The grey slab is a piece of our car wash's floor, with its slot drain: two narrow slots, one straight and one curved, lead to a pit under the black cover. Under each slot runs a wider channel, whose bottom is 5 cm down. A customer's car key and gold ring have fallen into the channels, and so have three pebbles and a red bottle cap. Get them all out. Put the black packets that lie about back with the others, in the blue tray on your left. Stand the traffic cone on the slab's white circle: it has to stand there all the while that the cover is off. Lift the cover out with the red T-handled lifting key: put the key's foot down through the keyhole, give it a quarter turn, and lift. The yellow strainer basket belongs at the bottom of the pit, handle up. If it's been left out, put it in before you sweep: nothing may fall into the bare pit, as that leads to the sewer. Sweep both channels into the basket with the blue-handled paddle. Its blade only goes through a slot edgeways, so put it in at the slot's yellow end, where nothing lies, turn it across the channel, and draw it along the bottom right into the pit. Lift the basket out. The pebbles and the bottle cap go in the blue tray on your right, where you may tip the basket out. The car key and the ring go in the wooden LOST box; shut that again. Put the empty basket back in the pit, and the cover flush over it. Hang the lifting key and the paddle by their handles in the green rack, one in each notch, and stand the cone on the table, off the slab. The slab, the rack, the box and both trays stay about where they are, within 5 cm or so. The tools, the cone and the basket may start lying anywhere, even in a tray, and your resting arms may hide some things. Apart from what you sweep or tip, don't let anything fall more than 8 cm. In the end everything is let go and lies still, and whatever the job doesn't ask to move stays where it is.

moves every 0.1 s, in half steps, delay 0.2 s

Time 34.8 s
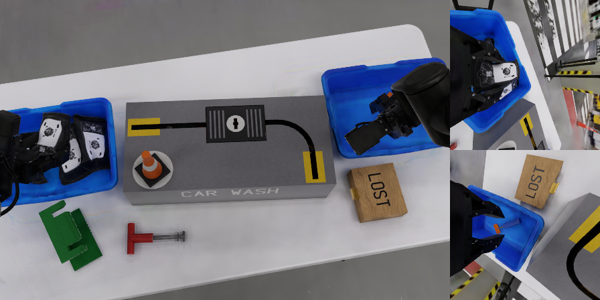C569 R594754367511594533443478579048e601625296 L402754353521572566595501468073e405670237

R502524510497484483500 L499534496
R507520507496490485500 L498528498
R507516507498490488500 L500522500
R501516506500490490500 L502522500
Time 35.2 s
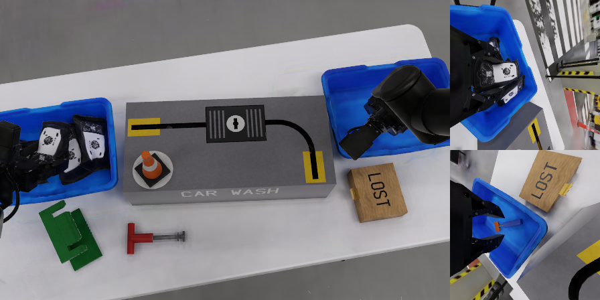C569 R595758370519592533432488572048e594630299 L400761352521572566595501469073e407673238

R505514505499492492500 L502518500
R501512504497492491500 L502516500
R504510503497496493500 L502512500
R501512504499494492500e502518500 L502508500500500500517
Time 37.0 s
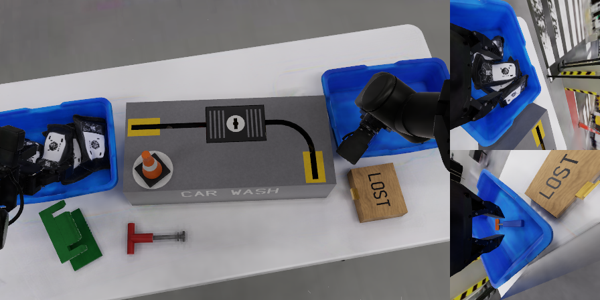C569 R597765374527590535422499563048e589640301 L400761351521573565595500469090e406673237

R518538515 L524444475489482490460
R513534510 L523448483491486491463
R507528509 L534466475489484490482
R504524511e507540493 L545480460484476487493
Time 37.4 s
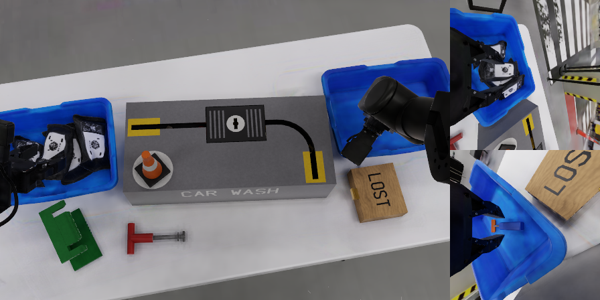C569 R601772376528589535422500562048e589648300 L402752348519575564597495477057e401667232

R505516505e511526494 L535488473489486490500
R502508498500500502460 L535492471491486493500
R500502500500500502460 L541496456485476490500
R500500500500500500462 L540496466489486490500
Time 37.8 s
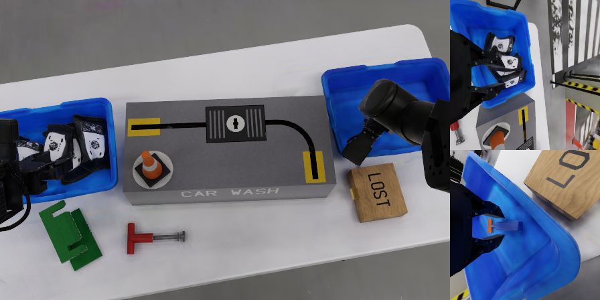C569 R602776377527589535421500562039e590654299 L409748341514580559599487494045e399664228

R502500500500500500477 L538498465489486490500
R502500500500500500477 L542498454485478490500e497508479
R502500500500500500477 L540500464487484490500e499510484
L540500464488484488500
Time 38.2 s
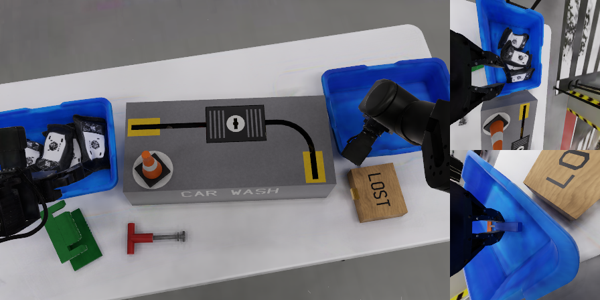C569 R601776378527590535421500562024e590654299 L418748332512584553597479510045e398663224

L545500456486476488500
L538500463489484492500
L538504461487482490500
L543502456484474487500
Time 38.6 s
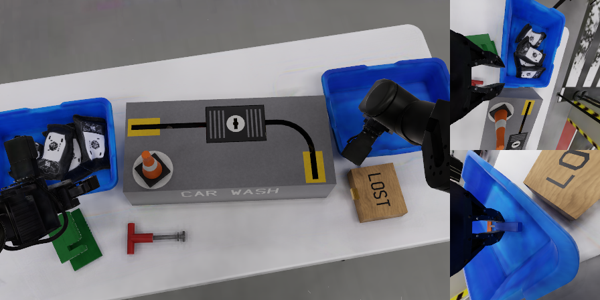C569 R601776378527590535421500562024e590654299 L425748325512587547594474523045e397664221

L550508451480474485500
L548508455480472485500
L538508461482470485500
L538510465482472485500
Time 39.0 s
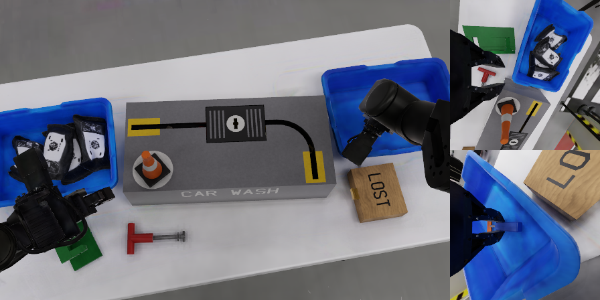C569 R602776378527590535421500562024e590654299 L434749316513592538585470544045e397665218

L529512470480472485500
Re510504498 L530512474480472485500
Re510504498 L526514478482472485500
R496500499 L525514480482472485500
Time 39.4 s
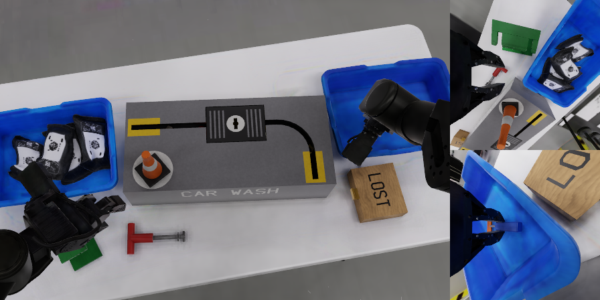C569 R602776378527590535421500561024e591654299 L441751309515595528570470565045e398666217

R496500499 L519516483480472485500e512530500
L518516487480472485500e514532500
L511518492482470485500
L507518493482470485500
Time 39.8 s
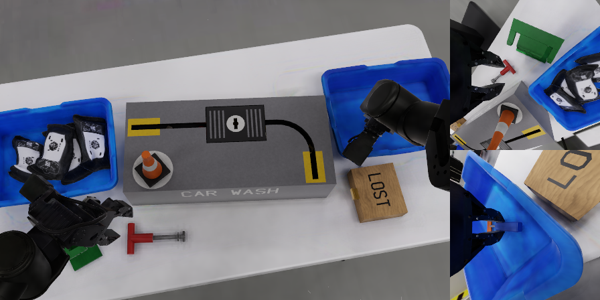C569 R602776378527590535421500562024e592654299 L445753305521596518551474582045e399671217

L505520493480470485500
L505520495480470485500
L507520497480470485500
L505518497482472487500e520538499
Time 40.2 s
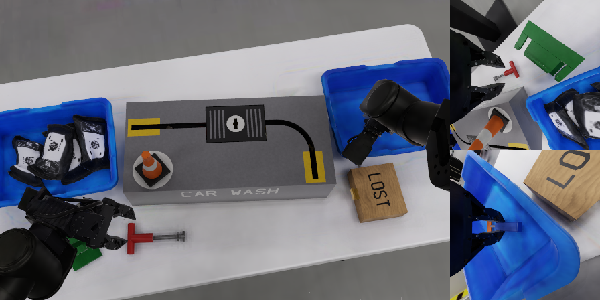C569 R601776378527590535421499562024e592654299 L447757303529595510530482594045e402675218

L502512498489482492500e519534495
L504512499491484493500
L501514496487480492500
L505514497487480490500
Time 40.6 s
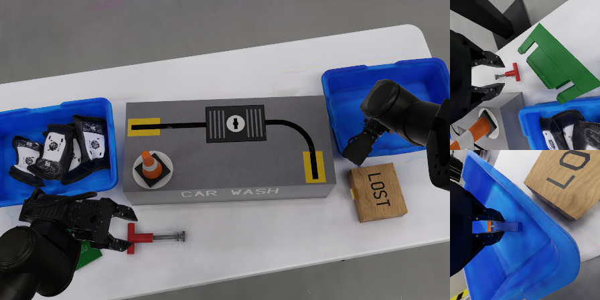C569 R602776378527590535421500562024e592654299 L449760302535593505513490599045e405681218

L503512496489482490500e519530495
L503512496489482492500e523534494
L502508498493488495500
hold
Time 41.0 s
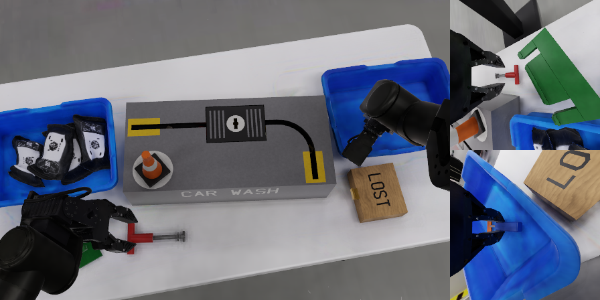C569 R602776378527590535421500562024e592654299 L450762301541591501498500600045e408685218

hold
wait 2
R498470500500502502490 L508522501
R496440497 L518544503
R495448505 L516534499
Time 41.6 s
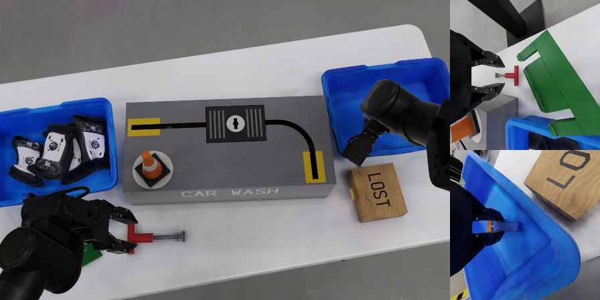C569 R602775377527590535421500562024e592653299 L450763302542591501496501600045e409687218

R481456493494506513490 L514532498
R468454473486512522490 L516542502e528530502
R473454490493510517490 L516536499e526530500
R464456486493510521490 L512526498
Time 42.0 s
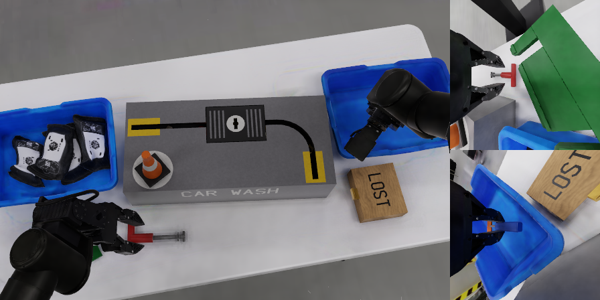C569 R600766374523593530424498565024e596644299 L453771302542591501496500600045e412691219

R458456469487514528490 L508524501
R455446475487516530490 L508516499500500500460
R449446474487516530490 L502506498500502500460
R450446472487516530490 L498500502502502500465
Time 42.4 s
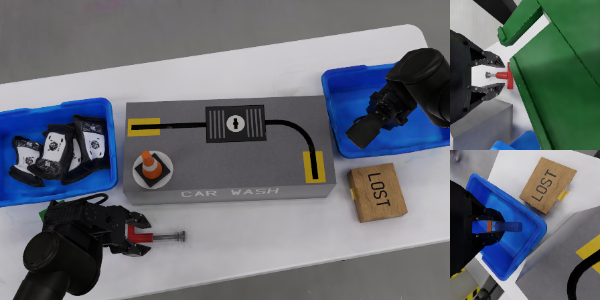C569 R592756368507598519433490574024e604636297 L456777302542591501496501600035e416695219

R452446470487516530490 L498500502500500500479
R452446472487516530490 L498500500500500502479
R450448472487516530490 L498500500500500502479
R450448472487516532490
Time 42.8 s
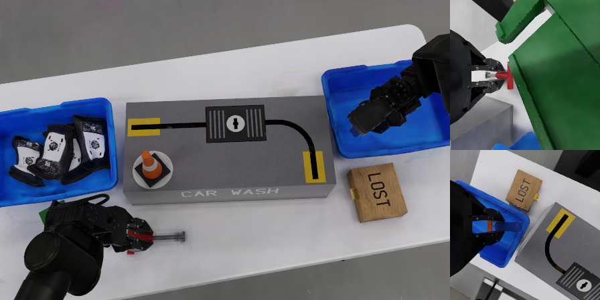C569 R582747361488599509446486583024e611631293 L456777302542591501496501600021e416695219

R450448470485516532490
R452450470487516530490
R450450470487514530490
R452454468485516530490
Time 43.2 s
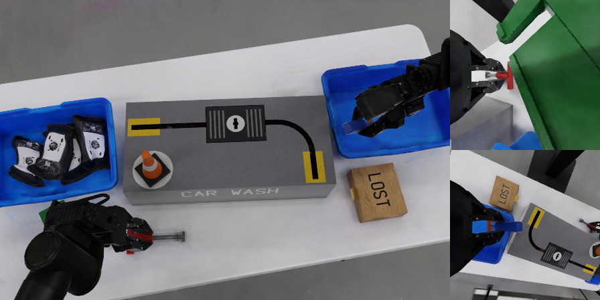C569 R574738356469595502459485590024e618629290 L456777302542591501496501600021e416695219

R452456470487516530490
R452460468487516530490
R452462468487516530490
R452470468485516530490
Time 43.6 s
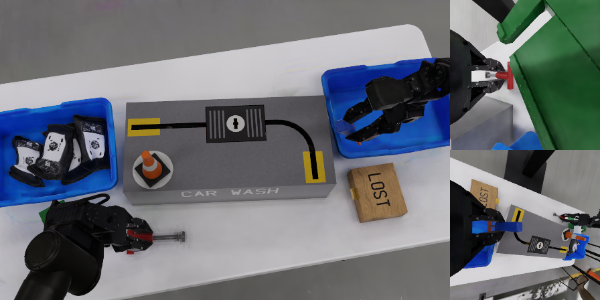C569 R565730349450586498473487595024e624629285 L456777302542591501496501600021e416695219

R456478471487514528490
R471490479493508519490
R476496482494508515490
R472494485493508517490
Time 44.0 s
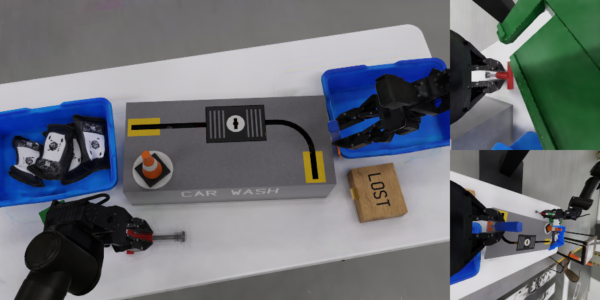C569 R557725343434575496486492599024e629631281 L456777302542591501496501600021e416695219

R474496482492508515490
R480498487494506511490
R485498492496504510490
R487496494496504510490
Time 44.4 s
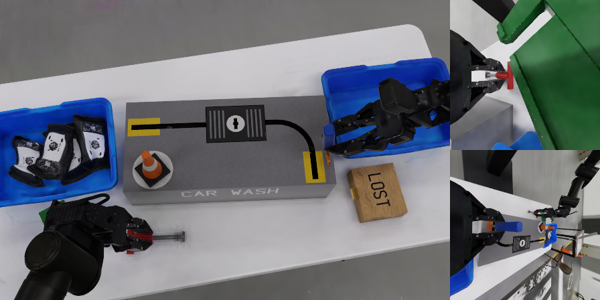C569 R552724340426567497492496600024e631634280 L456777302542591501496501600021e416695219

R485496492496504510490
R483496491496504510490
R485498492496506510490
R489498494499504506490
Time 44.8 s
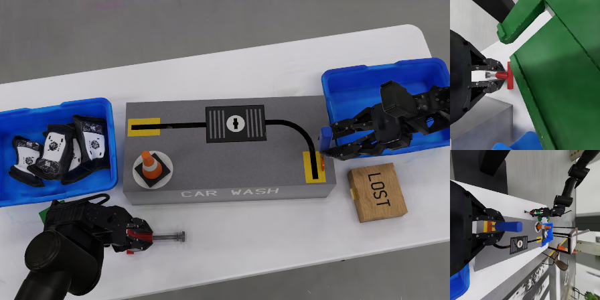C569 R550724338422563497495499600024e632635279 L456777302542591501496501600021e416695219

R494496497
R496496501
R498496502
R498496502
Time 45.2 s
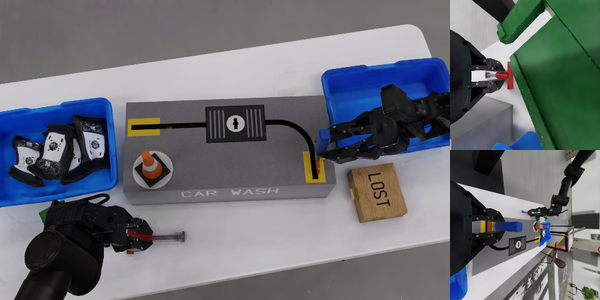C569 R548724337420561498497500600024e633636279 L456777302542591501496501600021e416695219

R498496502
R498496502
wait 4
L505486497500492500490
L507472493500484500490
L515474492502476498490
L520484491502470498490
L523490485500468498490
L524490488503468496490e529528460
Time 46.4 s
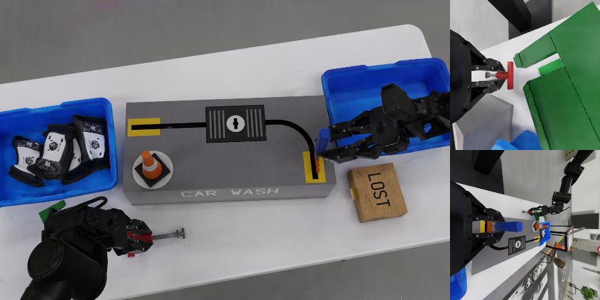C569 R548724337420560498497499600024e633636279 L456773300540591507482501598021e416695215

L524492488502470498490e537532459
L523496485500468498490
L520500489502470498490
L518506491502476498490
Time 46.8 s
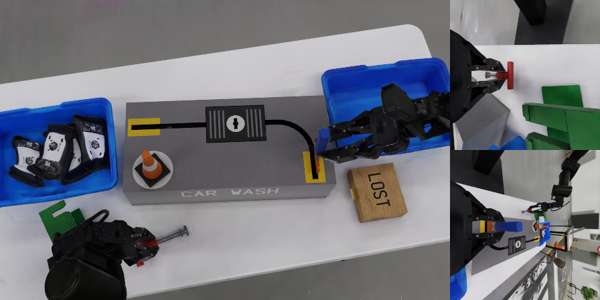C569 R548724337420560498497499600024e633636279 L459772297537591516459501591021e421700207

L515504494501486496490
L508506501
L501508504
L502514502
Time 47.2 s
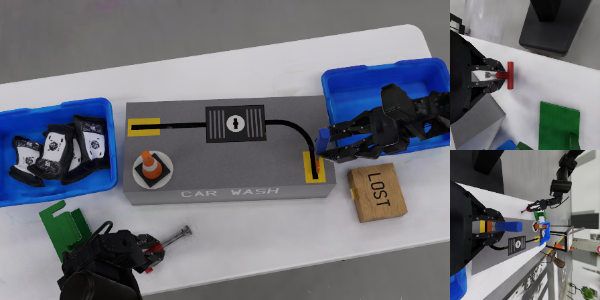C569 R548724337420560498497499600024e633636279 L462774296535591522447501585021e425703203

L502514502
L504512501
L504506501500500500519
L504500501500500500519
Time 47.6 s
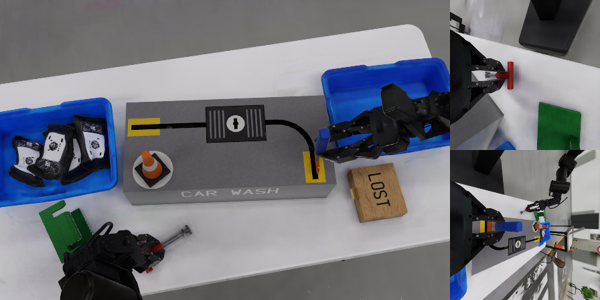C569 R548724337420560498497499600024e633636279 L462776296535591522447500585021e426703203

L504500503500500498517
L503498505502500498507
L502498502
hold
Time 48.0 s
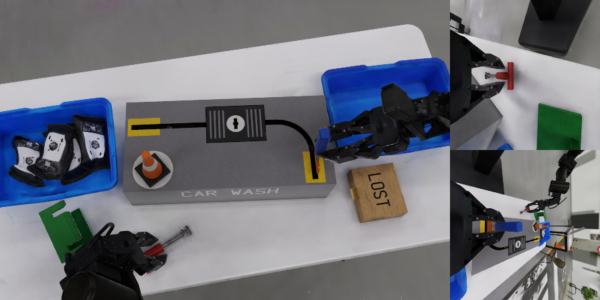C569 R548724337420560498497499600024e633636279 L462777295535591522447501585038e426703203

hold
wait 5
L500500500503500494500
L500500500506500489500
L496502497509498483500
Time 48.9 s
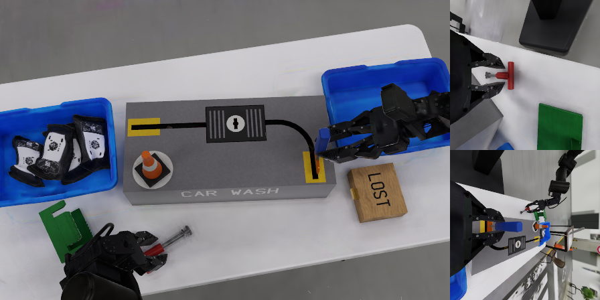C569 R548724337420560498497499600024e633636279 L463776296537590523447500585039e426704202

L494502497511498479500
L493504495514498478500e533512455
L491504495514500476500e547518459
L493508493512498478500
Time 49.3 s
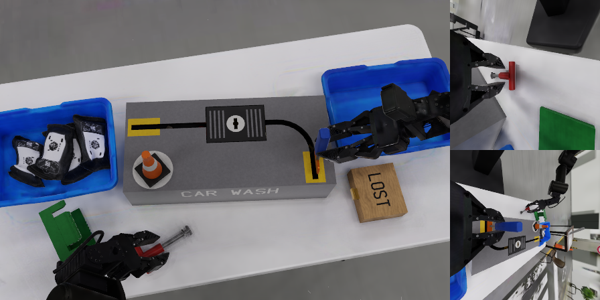C569 R548724337420560498497499600024e633636279 L464775297549582530448500585039e428704196

L488506496511496481500
L495504495508498485500
L493506495506500489500e545520497
L496504497503500494460e542520501
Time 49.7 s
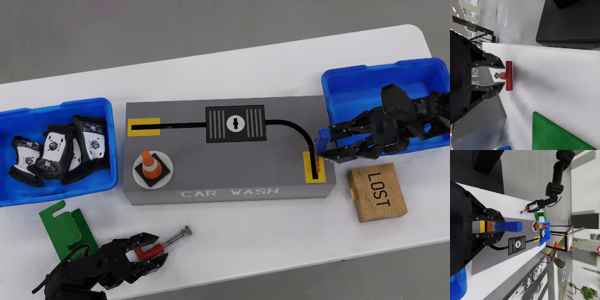C569 R548724337420560498497499600024e633636279 L463775296560570538448500585039e434706190

L496504501500496498460
L494502501500498500471
L498502500498500500480
L498502500498500500480
